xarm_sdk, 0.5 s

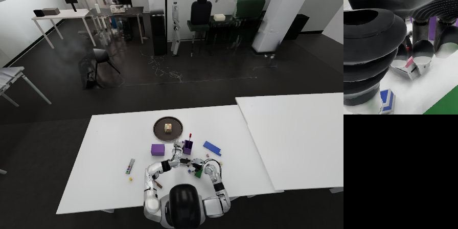R 258 -98 35, -26 44 -86, -86 -52 -1, 38, tips -8 -76 133, -9 -127 132, 4 -79 86, 19 -84 84, 33 -87 74. L 369 -31 124, 3 0 -100, 97 -24 3, 55, tips -16 64 137, -17 133 134, -1 79 85, 14 83 83, 28 83 77. Camera -73 42 1062, 64 -2 -77, -6 -100 -2
right.set_servo_cartesian([257.9, -97.6, 34.5, -179.4, 30.9, -58.5])
right.set_gripper_position(379)
right.move_thumb(-8.4, -76.0, 132.5)
right.move_index(-9.1, -126.9, 131.8)
right.move_middle(3.8, -79.4, 85.9)
right.move_ring(18.6, -83.6, 83.8)
right.move_little(33.3, -87.4, 73.7)
left.set_servo_cartesian([369.1, -30.9, 124.3, 178.2, -0.2, 76.3])
left.set_gripper_position(540)
left.move_thumb(-16.0, 64.4, 137.4)
left.move_index(-17.4, 132.9, 134.2)
left.move_middle(-1.0, 79.2, 85.1)
left.move_ring(13.9, 82.6, 83.2)
left.move_little(28.3, 82.8, 76.7)

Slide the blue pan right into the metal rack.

right.set_servo_cartesian([253.4, -88.1, 14.2, -179.7, 30.6, -58.4])
right.set_gripper_position(420)
right.move_thumb(-8.3, -76.2, 132.4)
right.move_index(-9.0, -126.5, 131.8)
right.move_middle(3.8, -79.4, 86.0)
right.move_ring(18.6, -83.6, 83.9)
left.set_servo_cartesian([368.9, -31.2, 124.0, 178.2, -0.2, 76.2])
left.set_gripper_position(568)
left.move_thumb(-15.7, 65.3, 137.3)
left.move_index(-17.3, 132.8, 134.2)
